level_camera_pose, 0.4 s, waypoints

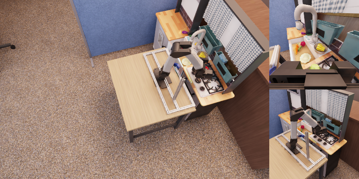R 520 1256 875, 23 35 91, 97 -3 -23, 30. Camera 1454, 0 89 46, 100 0 0
R630814469523535591597497477030

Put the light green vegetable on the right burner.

R657809434554538575583487446019
